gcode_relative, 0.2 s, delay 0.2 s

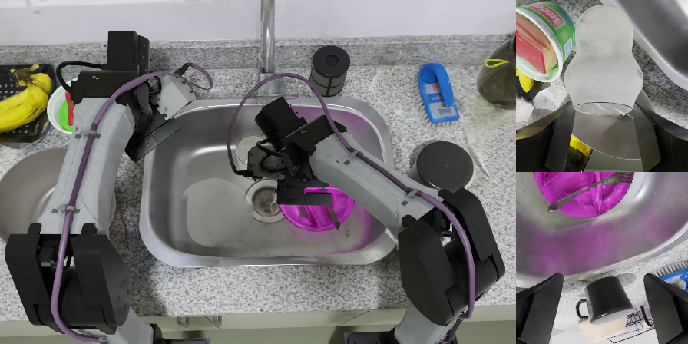R 336 -106 250, 28 -15 -95, 95 -6 29, 86. L 384 269 333, 35 14 -93, -72 -59 -36, 61. Camera -4 37 1024, 41 -1 -91, -3 -100 0

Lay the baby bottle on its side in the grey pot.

T1 G91 G1 X7.0 Y15.9 Z-9.2 A-2.7 B0.4 C4.4 S86.1
T2 G91 G1 X-8.3 Y13.7 Z9.3 A-2.5 B-1.4 C3.9 S20.0
